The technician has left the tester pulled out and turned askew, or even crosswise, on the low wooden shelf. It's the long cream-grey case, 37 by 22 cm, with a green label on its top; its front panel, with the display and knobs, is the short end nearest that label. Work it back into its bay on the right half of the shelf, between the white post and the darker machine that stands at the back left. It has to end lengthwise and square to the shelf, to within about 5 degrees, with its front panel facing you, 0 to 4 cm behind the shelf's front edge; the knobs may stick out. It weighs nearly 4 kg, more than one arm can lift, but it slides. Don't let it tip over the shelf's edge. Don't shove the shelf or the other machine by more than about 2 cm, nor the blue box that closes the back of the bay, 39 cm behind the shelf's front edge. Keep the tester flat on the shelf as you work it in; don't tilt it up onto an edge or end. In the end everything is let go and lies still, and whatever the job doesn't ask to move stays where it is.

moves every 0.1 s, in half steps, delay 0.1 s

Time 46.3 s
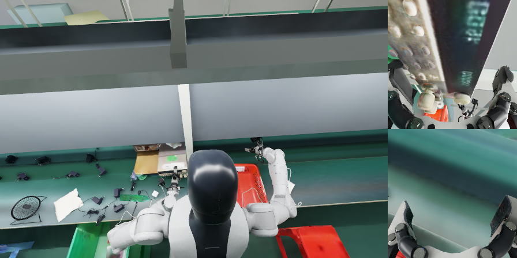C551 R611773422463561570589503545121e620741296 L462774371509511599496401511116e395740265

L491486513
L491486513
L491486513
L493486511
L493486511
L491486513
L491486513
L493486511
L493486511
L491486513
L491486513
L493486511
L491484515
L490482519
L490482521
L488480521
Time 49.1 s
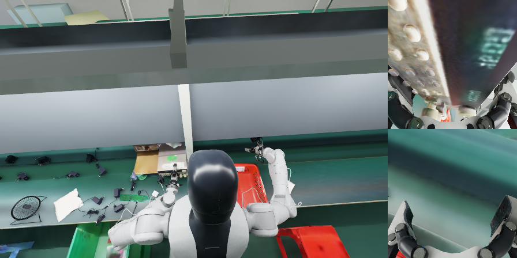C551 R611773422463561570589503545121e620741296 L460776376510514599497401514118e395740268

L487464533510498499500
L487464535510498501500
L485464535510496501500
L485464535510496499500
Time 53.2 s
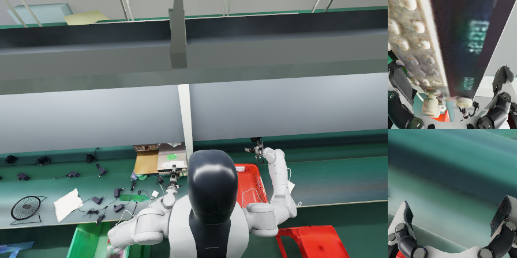C551 R611773422463561570589503545121e620741296 L459774375508509599498400509116e395740266

L504476504
L502472506
L501472508
L501474510506500498500
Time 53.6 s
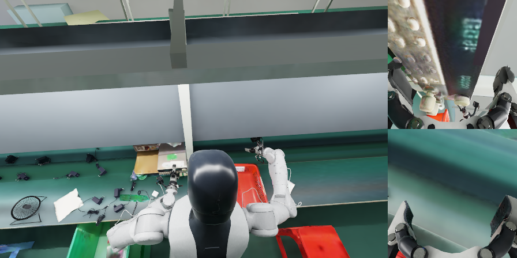C551 R611773422463561570589503545121e620741296 L459773374508511599498401511118e394739266

L499474514506500498500
L499476516506500498500
L499474518506500498500
L498474522508500499500
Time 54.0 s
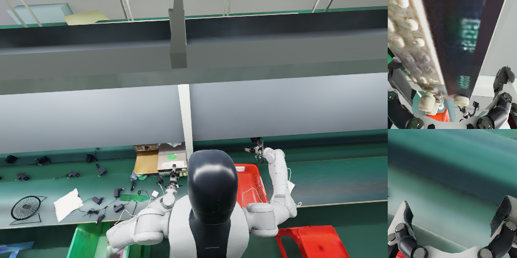C551 R611773422463561570589503545121e620741296 L459773374508512599498401512118e394739266

L496474524508500499500
L494474526508500499500
L494472526508500499500
L492472525508498499500
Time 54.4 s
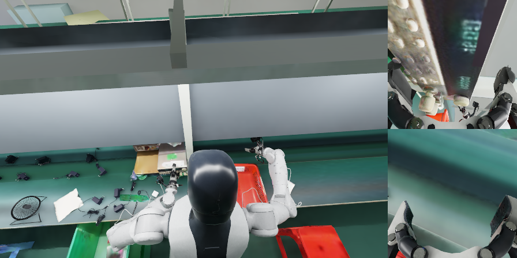C551 R611773422463561570589503545121e620741296 L459773375509512599498401512119e394739267

L492472525508498499500
L492472527508498499500
L494472526508500501500
L494472520508500501500
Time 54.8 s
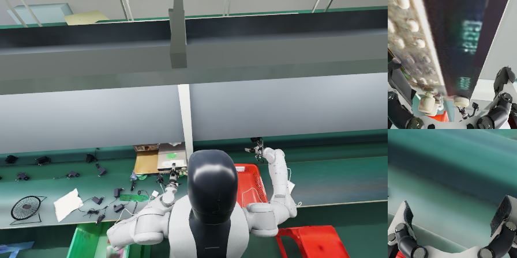C551 R611773422463561570589503545121e620741296 L458773377509512599497401512119e394739267

L500500500500500500500
L500500500
L503496492
L503496492
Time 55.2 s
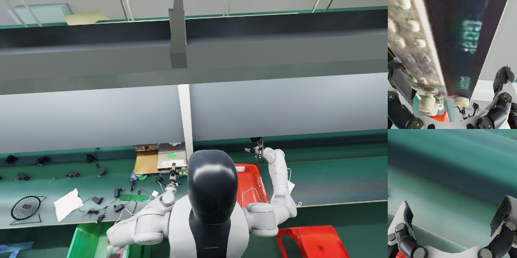C551 R611773422463561570589503545121e620741296 L458773377508512599497401512118e394739267

L504500496
hold
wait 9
L500500506504500500500
L499498512508502499500
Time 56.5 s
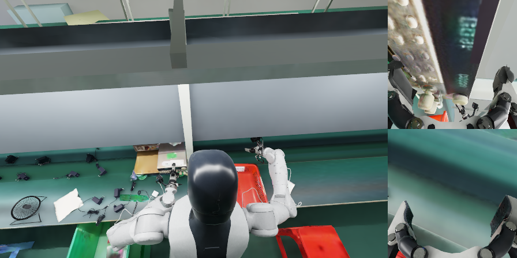C551 R611773422463561570589503545121e620741296 L458773376508511599497401511117e394739267

L497492514506500498500
L500500500500500500500
L500500500
L500506498
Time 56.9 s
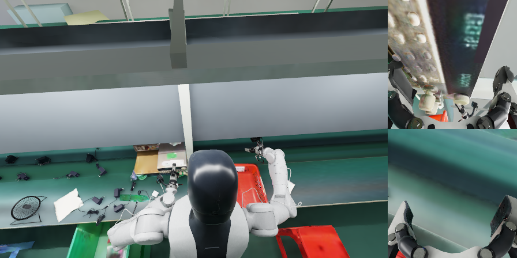C551 R611773422463561570589503545121e620741296 L459773376509510599497401510117e395740267

L500508498
L498506498
L498504498
L496504498
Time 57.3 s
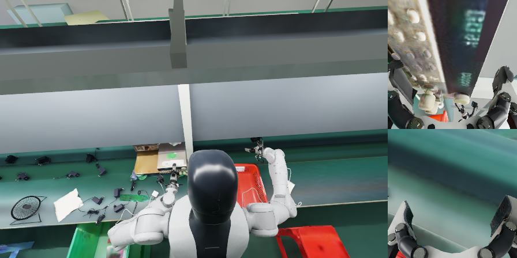C551 R611773422463561570589503545121e620741296 L459774376509509599497401510116e395740267

L496506498
L498506498
L498504500
L498504500
L498504500
L498504500
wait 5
L498504502504500500500
L498506506
L500500504
L504488504
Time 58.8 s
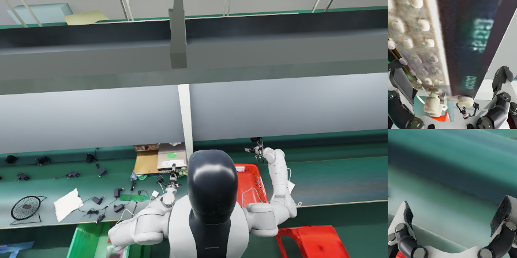C551 R611773422463561570589503545121e620741296 L458775377508509599497400509115e395740267

L504482504
L502480504
L500478506
L499474508
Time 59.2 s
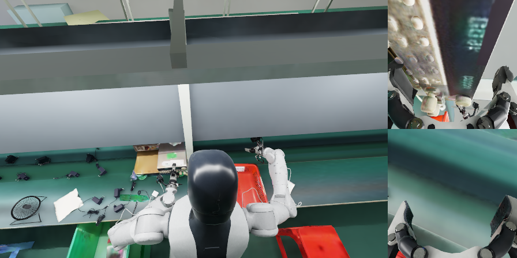C551 R611773422463561570589503545121e620741296 L458774377509510599497401510115e395740267

L499476510
L499476512506500498500
L499476512506500498500
L499476514506498498500
L499476516506500498500
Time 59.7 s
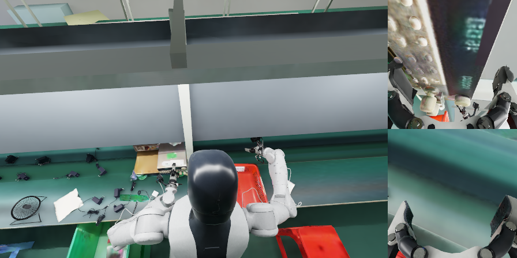C551 R611773422463561570589503545121e620741296 L458774377509511599498401511116e395739267

L499476516508500499500
L499476518508500499500
L497476518508500499500
L497474518508500499500
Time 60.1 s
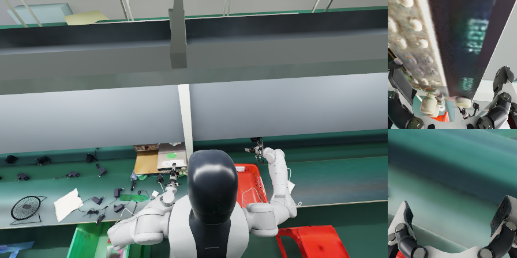C551 R611773422463561570589503545121e620741296 L458774378509511599497401511117e395740268

L497472518508498499500
L496472520506498498500
L496472522508500499500
L496470520508500499500
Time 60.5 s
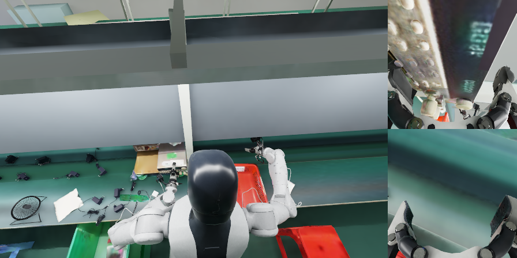C551 R611773422463561570589503545121e620741296 L458775378509512599497401512117e395740268

L496470520508498499500
L496470520508498499500
L496468520508500499500
L496468520508500499500
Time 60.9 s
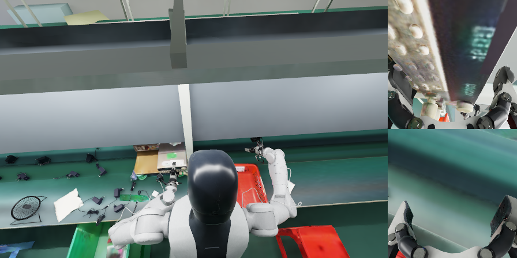C551 R611773422463561570589503545121e620741296 L458775379509512599498401512117e395740269

L496468520510500499500
L497468518510498499500
L497468518510498499500
L497466516508500499500
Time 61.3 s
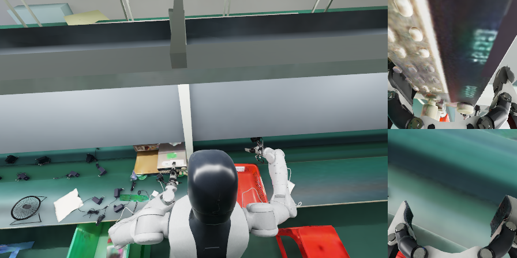C551 R611773422463561570589503545121e620741296 L458775380509512599498401512117e395740269

L497466516508500499500
L497466516510500499500
L497466516510498499500
L497466516510498499500
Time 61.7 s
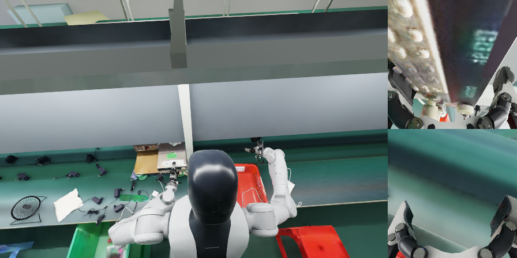C551 R611773422463561570589503545121e620741296 L458775380509512599498401513118e395740269

L497466516510500499500
L497466516510500499500
L497466516510500499500
L497466516510500499500
L497466516510500499500
L497466516510498499500
L497466508510498499500
L498466498510500499500
L501466492508500499500
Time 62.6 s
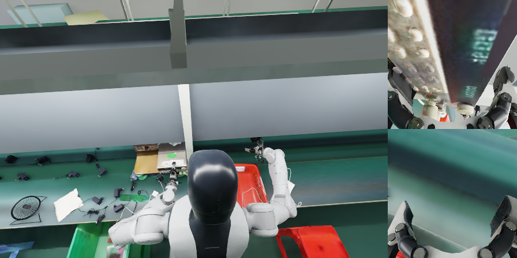C551 R611773422463561570589503545121e620741296 L458775380509512599498401512118e395740269

L503468488508500499500
L504464496508500497500
L504460506508500497500
L503464514506502496500
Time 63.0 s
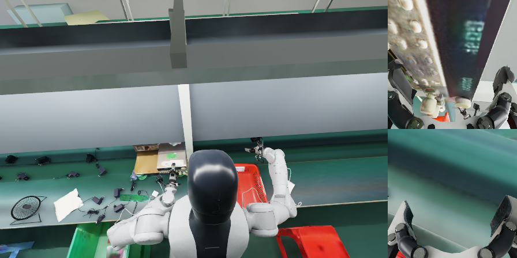C551 R611773422463561570589503545121e620741296 L457774377508511599498401511117e394739267

L503464516508502497500
L503466518508500499500
L502466520510500499500
L500464522510500497500
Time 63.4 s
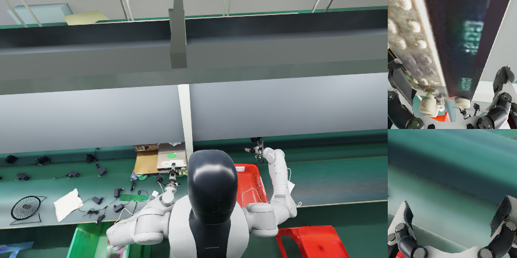C551 R611773422463561570589503545121e620741296 L457774377508512599498401513118e394739268

L500464524510500497500
L500464524510500497500
L498464526510500499500
L498462526510500499500
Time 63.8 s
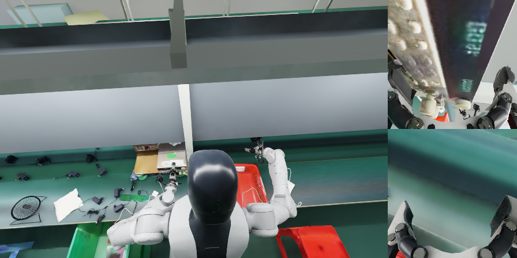C551 R611773422463561570589503545121e620741296 L457774378508513599498401513119e394739268

L498462526510500499500
L496462528510500497500
L496460528512500497500
L496458528512498499500
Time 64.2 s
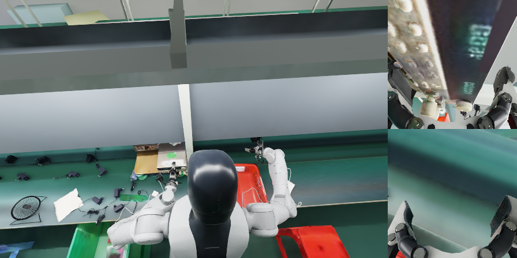C551 R611773422463561570589503545121e620741296 L457775379509513599498401514119e394739269

L496458526512498499500
L496458524512498497500
L496458522512500497500
L498458520512500497500
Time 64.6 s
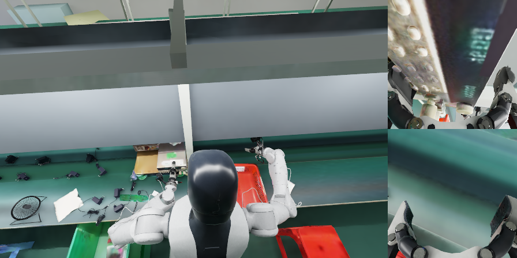C551 R611773422463561570589503545121e620741296 L457775380509513599498401513119e395740269

L498458520512500497500
L496456520512500499500
L496456520512498499500
L498458520512498497500
L498458520512500497500
L498456520512500499500
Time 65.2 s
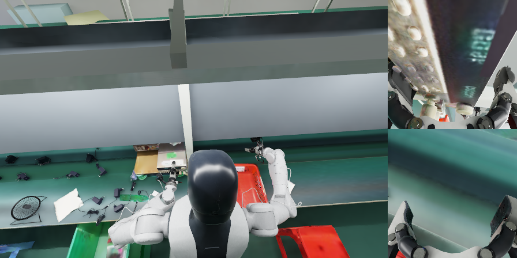C551 R611773422463561570589503545121e620741296 L457775381508513599498401513119e395740269

L497456518510500499500
L497458518510500499500
L497456518512500497500
L499456518512500497500
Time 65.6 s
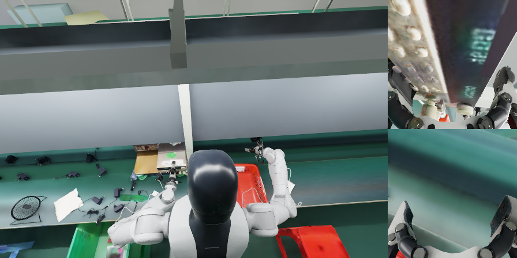C551 R611773422463561570589503545121e620741296 L457775381509513599498401514119e395740269

L500500500500500500500
hold
L500492502
L500492504
L500492504
